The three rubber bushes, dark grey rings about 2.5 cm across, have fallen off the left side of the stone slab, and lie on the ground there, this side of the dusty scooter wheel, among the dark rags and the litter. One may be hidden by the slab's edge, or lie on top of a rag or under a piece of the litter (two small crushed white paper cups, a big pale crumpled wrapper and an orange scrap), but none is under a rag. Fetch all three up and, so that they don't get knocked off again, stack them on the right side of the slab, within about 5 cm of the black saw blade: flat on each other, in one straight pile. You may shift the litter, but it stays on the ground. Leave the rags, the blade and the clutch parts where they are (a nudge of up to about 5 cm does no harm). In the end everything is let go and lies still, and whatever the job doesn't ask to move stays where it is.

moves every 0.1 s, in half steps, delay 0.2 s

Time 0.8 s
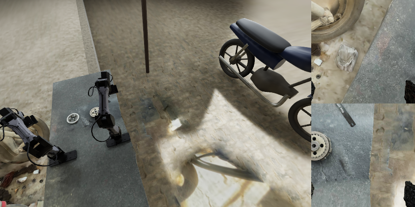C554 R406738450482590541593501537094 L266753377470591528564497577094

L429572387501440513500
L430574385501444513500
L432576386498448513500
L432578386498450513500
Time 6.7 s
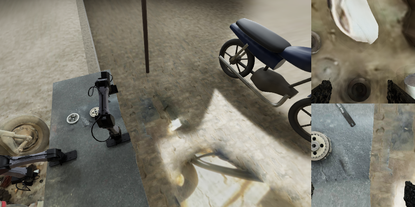C554 R406738450482590541593501537094 L226873314454589504509500600059

L506510494499494497500
L501502496
L499500494
L499500494
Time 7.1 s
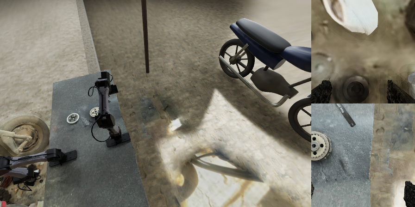C554 R406738450482590541593501537094 L227875314455589505509499600059

L499500494
L501500496
L501500496
L502500494
L502500494
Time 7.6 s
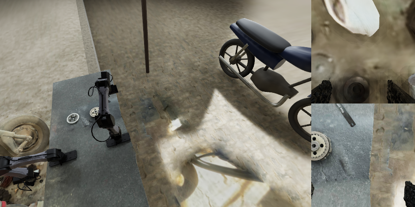C554 R406738450482590541593501537094 L227875314455589505508499600059

L501500496
hold
hold
hold
